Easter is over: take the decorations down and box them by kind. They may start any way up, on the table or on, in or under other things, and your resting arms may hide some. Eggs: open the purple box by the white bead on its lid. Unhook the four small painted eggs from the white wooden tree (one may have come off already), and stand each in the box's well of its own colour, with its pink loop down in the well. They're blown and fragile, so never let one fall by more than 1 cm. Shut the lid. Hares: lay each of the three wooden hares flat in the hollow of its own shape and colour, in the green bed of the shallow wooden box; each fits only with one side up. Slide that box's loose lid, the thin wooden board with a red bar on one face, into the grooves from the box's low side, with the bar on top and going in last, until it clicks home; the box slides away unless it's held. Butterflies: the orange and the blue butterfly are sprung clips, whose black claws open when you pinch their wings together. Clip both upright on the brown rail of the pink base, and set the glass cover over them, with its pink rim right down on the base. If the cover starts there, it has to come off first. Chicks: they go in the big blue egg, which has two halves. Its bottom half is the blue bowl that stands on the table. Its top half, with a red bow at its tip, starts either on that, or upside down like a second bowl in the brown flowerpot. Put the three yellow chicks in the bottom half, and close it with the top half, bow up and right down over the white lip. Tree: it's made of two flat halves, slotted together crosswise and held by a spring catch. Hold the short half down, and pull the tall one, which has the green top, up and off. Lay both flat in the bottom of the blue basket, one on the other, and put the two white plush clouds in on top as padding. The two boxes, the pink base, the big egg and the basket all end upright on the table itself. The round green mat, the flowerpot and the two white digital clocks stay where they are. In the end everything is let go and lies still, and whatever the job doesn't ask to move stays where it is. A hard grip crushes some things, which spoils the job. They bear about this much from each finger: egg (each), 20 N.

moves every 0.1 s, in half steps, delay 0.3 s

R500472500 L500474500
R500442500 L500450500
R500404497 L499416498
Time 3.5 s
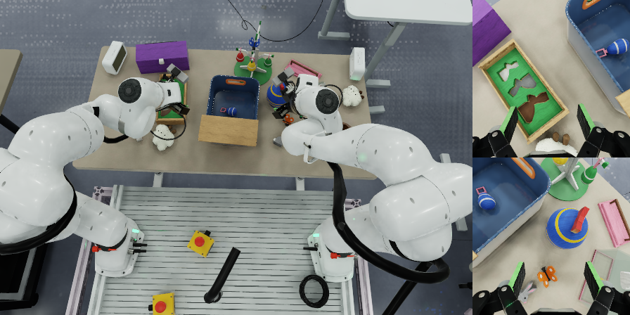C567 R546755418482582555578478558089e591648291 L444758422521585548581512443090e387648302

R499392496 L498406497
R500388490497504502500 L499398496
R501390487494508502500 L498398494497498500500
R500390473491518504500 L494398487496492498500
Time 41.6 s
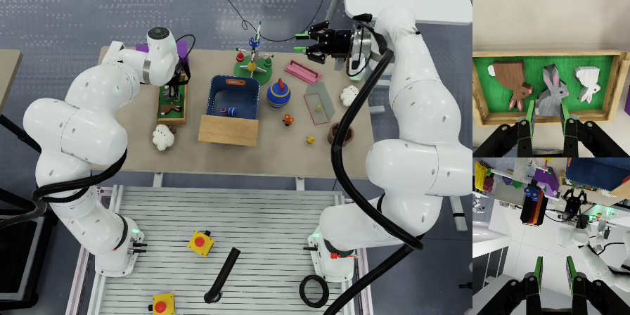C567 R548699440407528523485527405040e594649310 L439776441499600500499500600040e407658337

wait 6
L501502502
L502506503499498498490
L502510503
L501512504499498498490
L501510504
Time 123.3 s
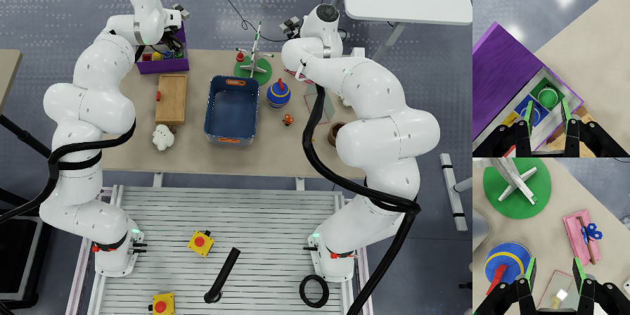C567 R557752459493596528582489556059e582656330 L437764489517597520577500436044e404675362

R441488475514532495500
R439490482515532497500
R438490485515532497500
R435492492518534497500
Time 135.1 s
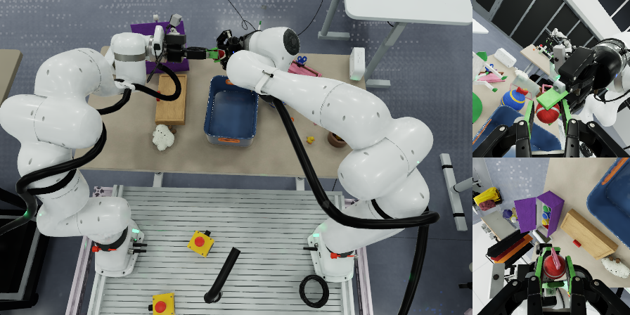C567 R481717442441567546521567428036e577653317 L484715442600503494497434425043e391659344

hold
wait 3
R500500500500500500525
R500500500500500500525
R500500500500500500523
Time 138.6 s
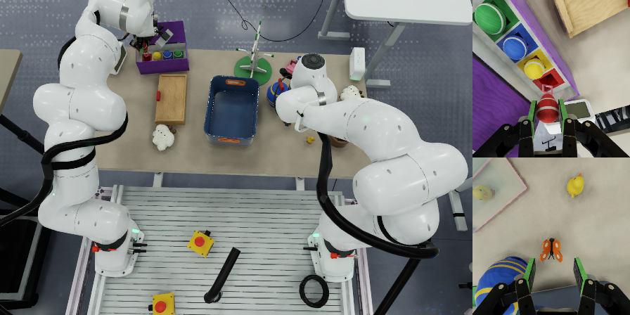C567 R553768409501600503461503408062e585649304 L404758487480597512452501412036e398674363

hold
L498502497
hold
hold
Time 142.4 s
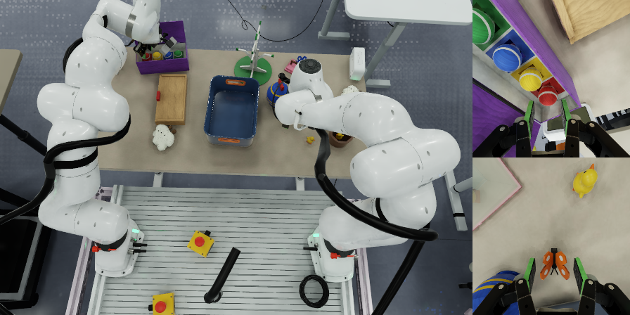C567 R553778411501600500459500409062e585650313 L405764486477596512453500412044e400675363

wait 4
R500500500500500500460 L503490500506486498494
R500500500500500500460 L505478504513472494494
R500500500500500500460 L510466508518460490495
R500500500500500500460 L512464511519452489500
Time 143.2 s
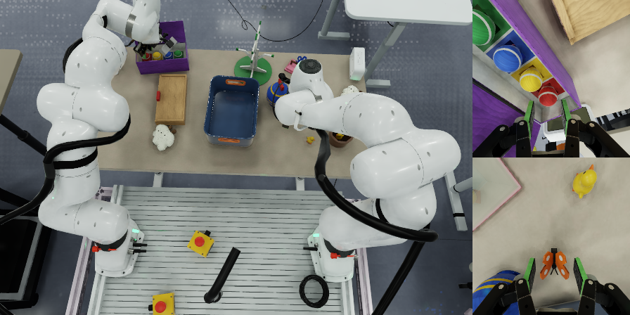C567 R554778411501600500459500409060e585650313 L406763486477597513454501411043e400674363

R500502500500500500462 L513466515521448488500
R500502500500500500472 L513466515521446485500
R500502500500500500482 L512466516522448482500
R498500501500500500492 L510468515520448483500
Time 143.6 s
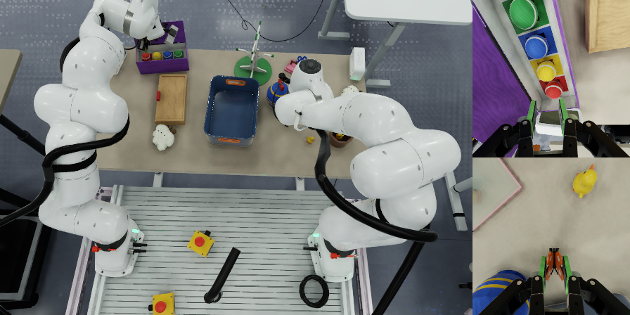C567 R554778411501600500459500409023e585650313 L408757488480596518485516402037e400672361

R498500501500500500494 L513470515520446483500
R500500503500500500494 L514470517519448482500
R500478503500500500494 L514468517519448479500
R500456500 L512470516518448477500
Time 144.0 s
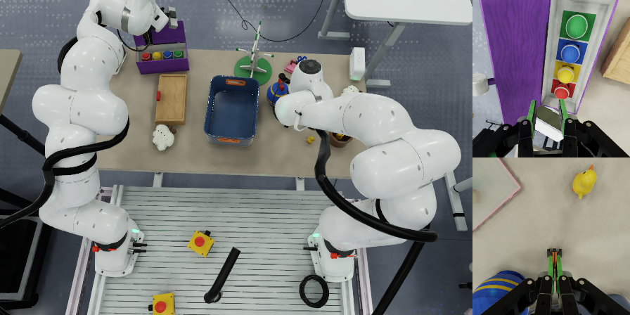C567 R553778410501600500459500409006e585650313 L410749492484595526527530409037e401670358

R503430505 L513472518518448477500
R509420513498502501494 L513472518517448476500
R522424546498504501494 L513470518517450476500
R534430569497506500494 L513470518516450474500
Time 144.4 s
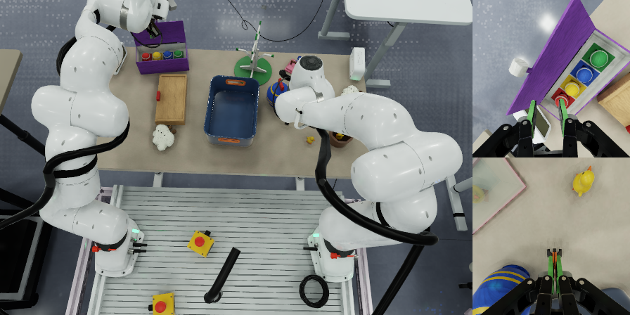C567 R554772411501600501459501409006e585650311 L413743495487593534565534432037e401669357

R542446588497506500494 L514472520515450472500
R542458595497506500494 L513472522515450472500
R545470598500506500494 L513474525515454472500
R546474600499508498494 L516478526513456474500
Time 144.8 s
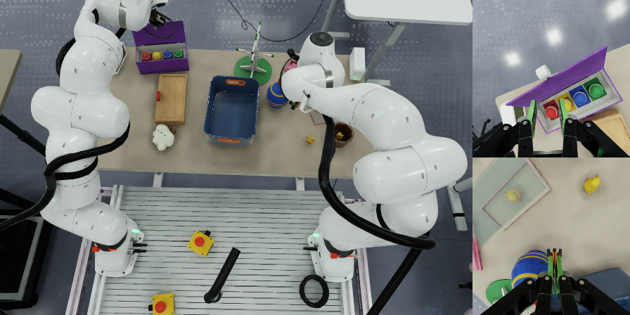C567 R559757422500600501455501411006e586650311 L416736499491591541591524466037e402668355

R547484601497508500494 L509492523509464479500
R545492603497508500494 L505502521508474484500
R545504603500506500494 L504504512504486492500
R546510600500506500494 L501502504
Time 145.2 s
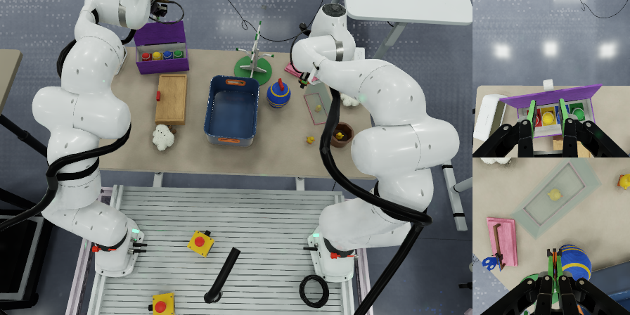C567 R569751443500600501450501413006e589654326 L418731504494588548600506501037e403668355

R540530589498506501494
R536548580497506500494
R520556549
R507550524
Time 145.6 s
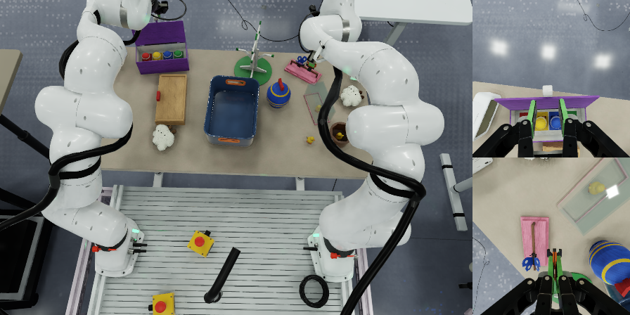C567 R578753464500600501445500416006e592664344 L419732506495587549600500510037e404669356

R501522504
hold
R502494499
R500494500
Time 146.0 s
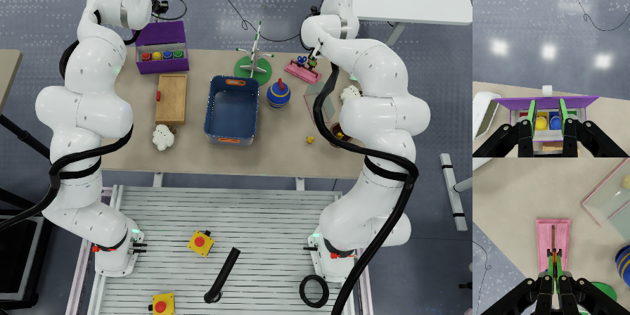C567 R582764473500600499444500417006e593673354 L419732506495587549599501510037e404669356

R500496497
hold
hold
hold
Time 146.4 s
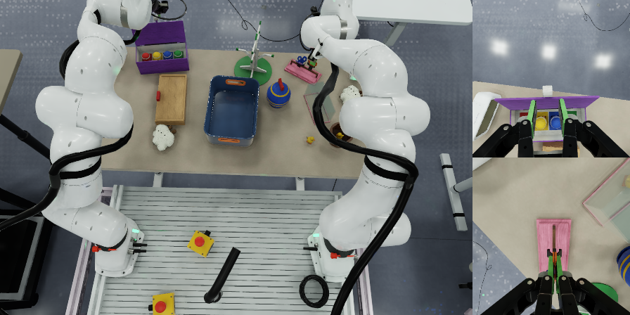C567 R582764473500600500444500417006e593673354 L419732506494587549599501510037e404669356

hold
R500506503501502502494
R499512506
R499522506
R496528505
R498530504
R498530504
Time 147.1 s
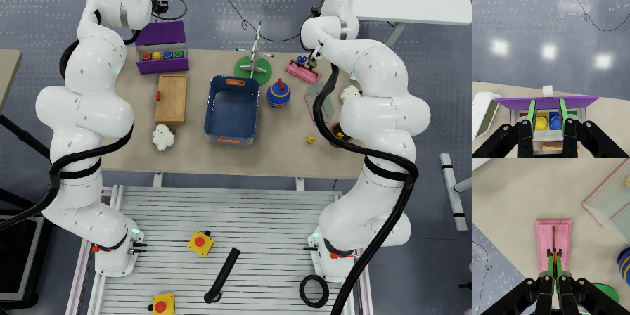C567 R583766473500600500443500418006e593673354 L419732506494587549599501510037e404669356

R498518504
R497508502
R497508502
R497508502
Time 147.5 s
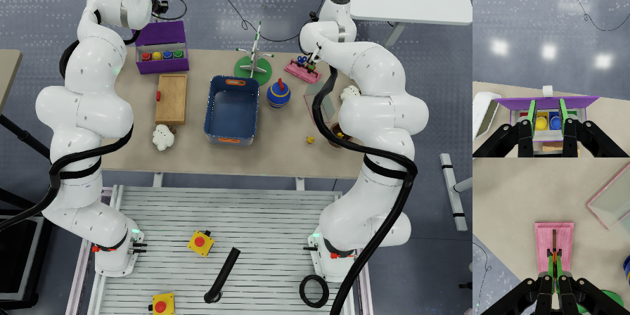C567 R583770473500600500443500418006e593674356 L419732506494587549599501510037e404669357

R497508502
R498508501
R498508501
R498508501
R498508501
R498508501
R498508501
R498508501
R498508501
R498506501 L499514508
R498506501 L498528518502502499500
R498506501 L499536523
R498506501 L501532522
R498506501 L500522514
R498506501 L500518514
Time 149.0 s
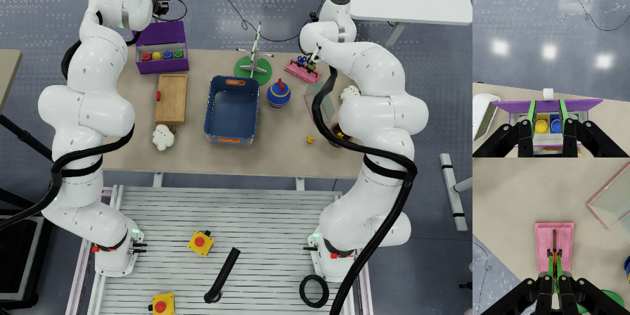C567 R583771473500600500443500418006e593675356 L419735508494587550599501510037e404671358

R498506501 L499516513
R498506501 L501514512
R498506501 L502506506
R498506501
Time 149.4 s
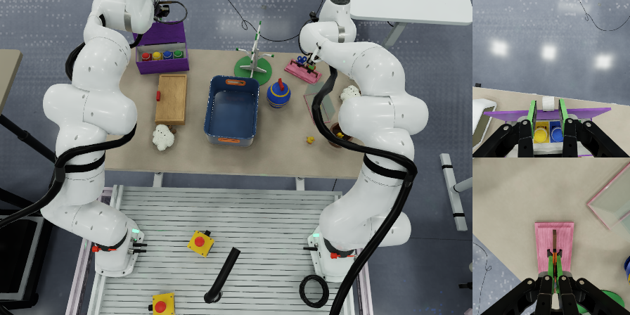C567 R583771473500600500443500418006e593675356 L418741511494587550600501510037e405674361

R498506501
R498506501
R498504501
R498504501
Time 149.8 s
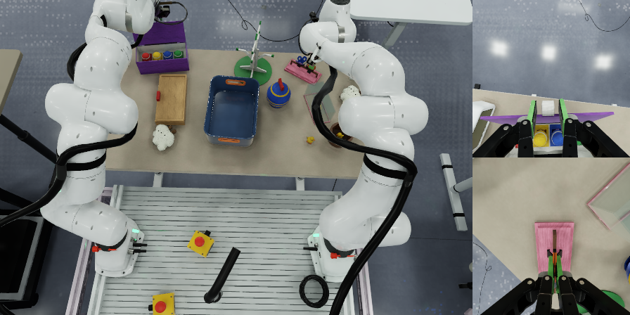C567 R583771473500600500443500418006e593675356 L418742512495587550600501510037e405675363

R498504501
R498504501
R498504501
R498504501
R498504501
R498504501
R498504501
R498506501500500500540 L500500500500500500463
R498510501500500500540 L500500500500500500463
R498512501502500499540 L500500500500500500466
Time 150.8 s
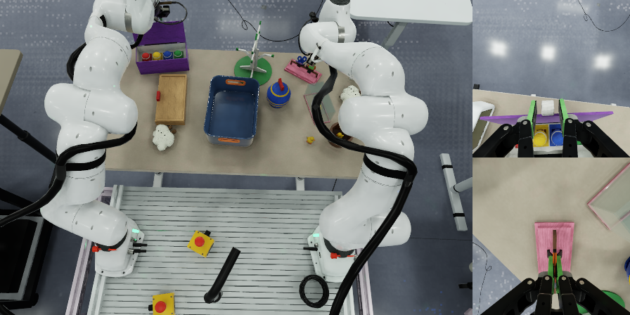C567 R583771473500600500443500418006e593675356 L418742512495587550600500509037e405675363

R501502502502500499540 L500500500500500500477
R503494498500500500540 L500500500500500500481
R503490498500500500540 L500500500500500500481
R502490499500500500540 L503492476492500499481
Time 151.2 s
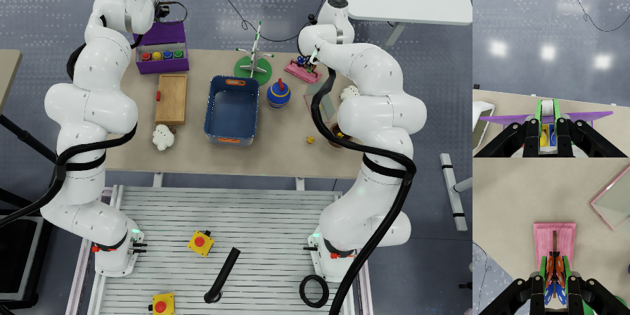C567 R582774474500600500443500418031e593676356 L418742512495587550600500509019e405675362

R502490499500500500532 L504482451484500499490
R502466499500500500523 L507482427479500498490
R502446499500500500513 L507490427480500499490
R500430497500502500500 L507502429482500498490
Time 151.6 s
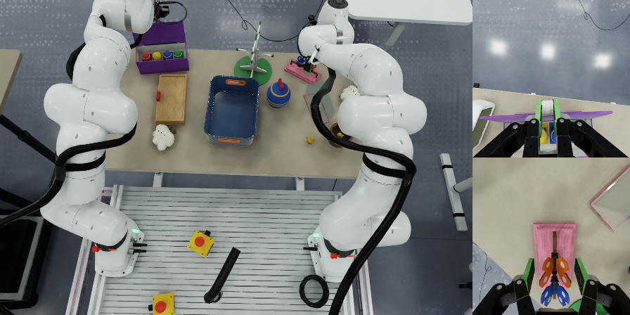C567 R582774474500600501443500418069e593675356 L419741510496588547600500509019e404674361

R499434496503504500500 L507510429480498499490
R503432476510516503500 L506522432480498499490
R505426455516526506500 L506528435480500499490
R509446425522532507500 L505540441480500497490
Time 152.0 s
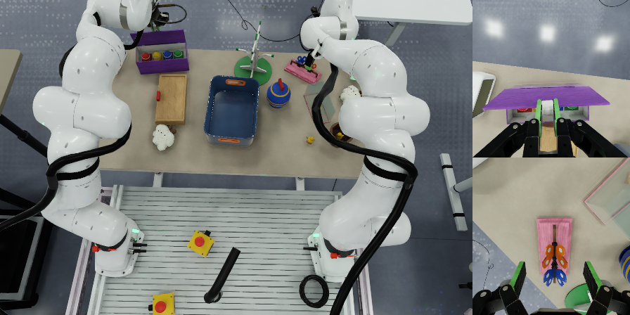C567 R582763474500600502442501418088e592671352 L420740494497594533600500509019e403668355

R508474411523534508500 L504546443480500497490
R508506404525536512500 L503552456482500498490
R509510401526538513500 L502554464482500498490
R508518397528538515500 L500548476483500500490
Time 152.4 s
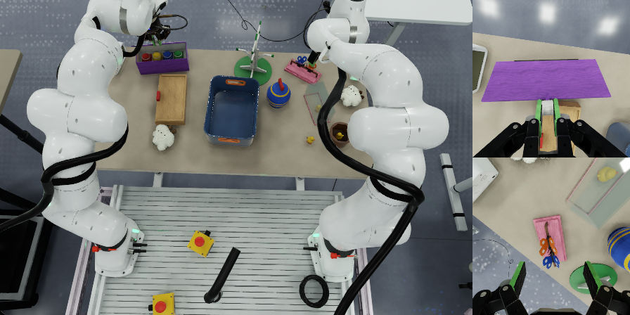C567 R583750464497599514427507432088e592659336 L422747481498598519600500509019e402665352

R507522395527538518500 L500542486486500500490
R509530401525534519500 L498530494490500500490
R509532408523530518500 L498526497493500500490
R502534437518522515500 L497518500494500499490
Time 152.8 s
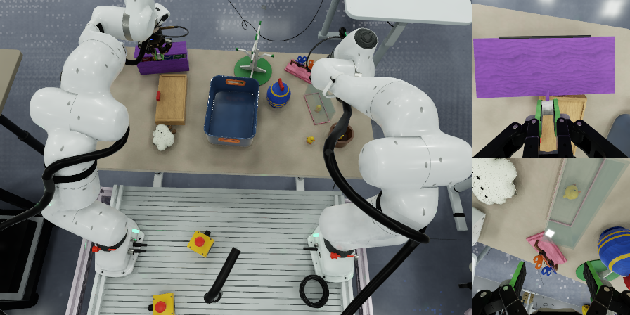C567 R585753443493594533410509458088e591650312 L422758474500600507600500509019e403666353

R498534460512514511500 L498514501
R498518487506506505500 L498512501496500501490
R502504499 L497512502
R499496506 L497506502
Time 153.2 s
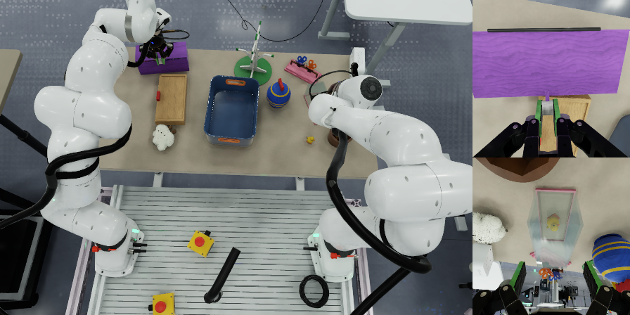C567 R587760427491587548403502478088e590648297 L422763473500600502600500509019e403669356

Re490500500 L498502504
L498504504
L498502504
L498502504
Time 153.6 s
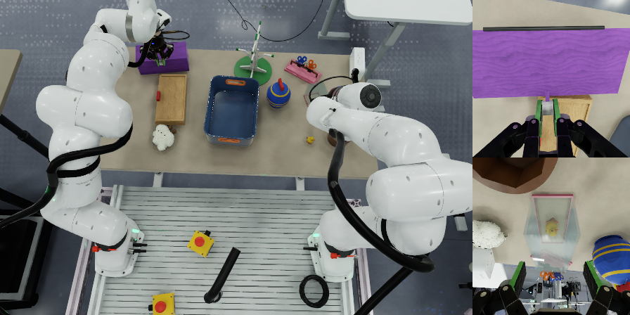C567 R587762426490586550402501480088e591648297 L422764473500600500600500509019e404670357

L498502504
L498502504
L497502502
L498502501
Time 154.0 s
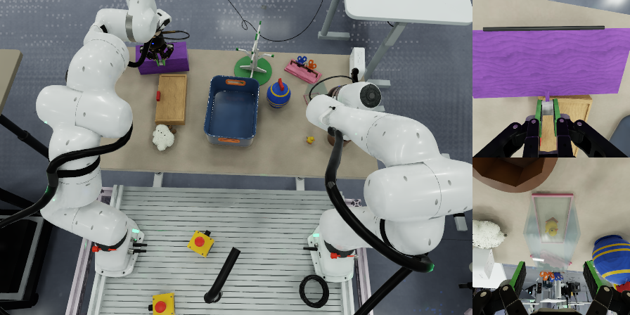C567 R587761426490586550402501479088e590648298 L422764473500600500600500509019e404670357

hold
hold
hold
hold
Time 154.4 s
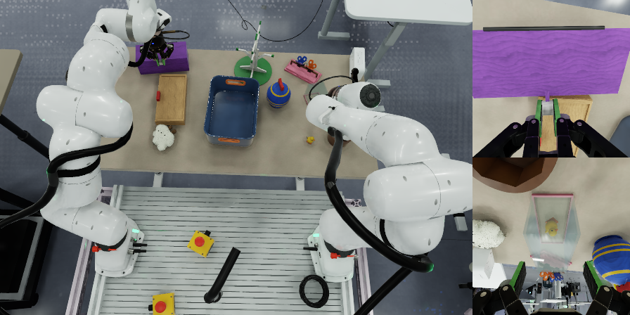C567 R587762426490586550402501479088e590648298 L422764473500600500600500509019e404670357

R501514509 L498500501500500500517
R502526520498500501500 L498500501500500500517
R503532525 L498500501500500500517
R502528523 L502496496499500498508
R499522516 L503474498
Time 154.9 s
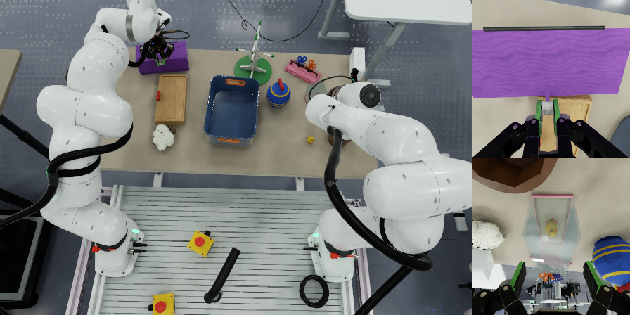C567 R587763427490587549402501479088e590648300 L422764473500600500600500509023e404670357

R498520514 L502460496
R499516513 L499452498
R500514510 L498458497
R499506506 L499480498
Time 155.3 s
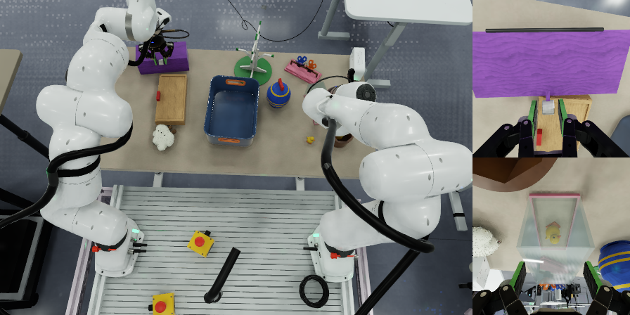C567 R587769431490587549402500479088e589649309 L422762473500600500600500509036e403670357

L500494497
hold
hold
hold
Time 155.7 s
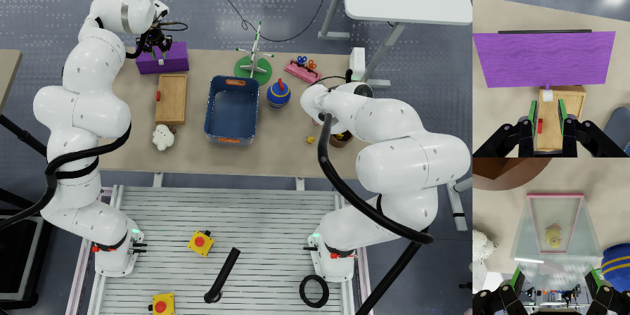C567 R586772432490587549402500479088e589650313 L422755473501600500600499509036e403669356

hold
hold
hold
hold
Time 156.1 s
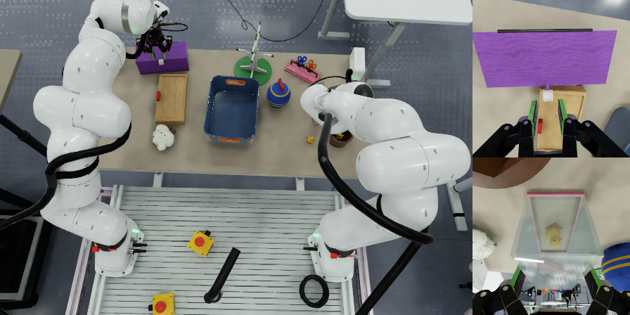C567 R586771433490587549402500479088e589650313 L422755473501600500600499509036e403669356

hold
R502500499498500501460
R502500499498500501460
R500500500500500500460
R500500500500500500460
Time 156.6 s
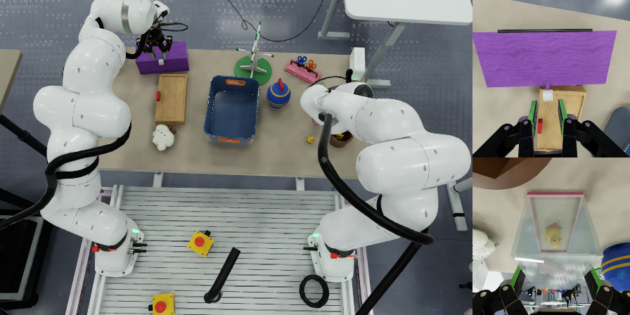C567 R586771432490587549402500479086e589650313 L422755473501600500600499509036e403669356

R498502501500500500460
R498502501500500500460
R498478501500500500460
R498456501
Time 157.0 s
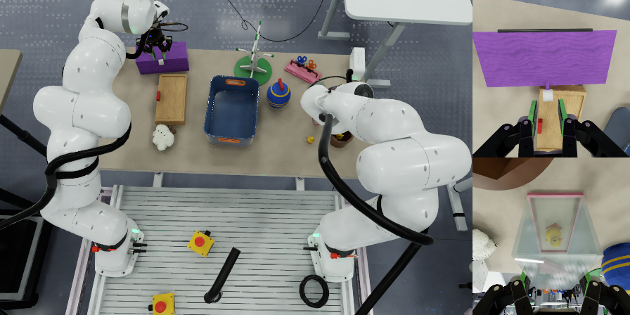C567 R587771432490587549402500479069e589650312 L422755473501600500600499509036e403669356

R502436499
R502436496
R501436502500496500490
R499432506499492498490
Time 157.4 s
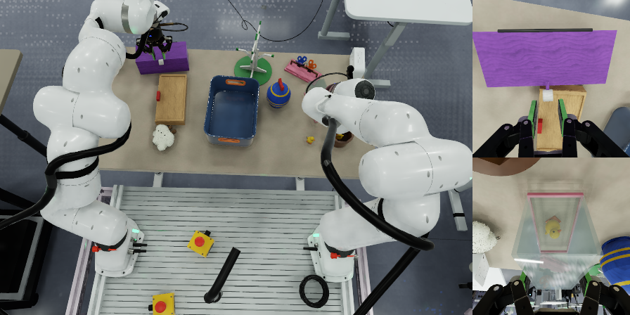C567 R586766433490587549402500479069e590649308 L422755473501600500600499509036e403669356

R493424532497478500490
R487420558494466499490
R481444594496458501490
R479470613498454501490
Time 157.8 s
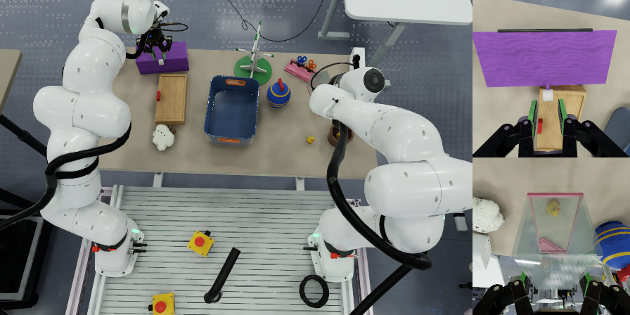C567 R586753433488587548404501474069e591648300 L422755473501600500600499509036e403669356

R473498622500452503490
R474500619500452503490
R476506612502456503490
R480514607503460505490
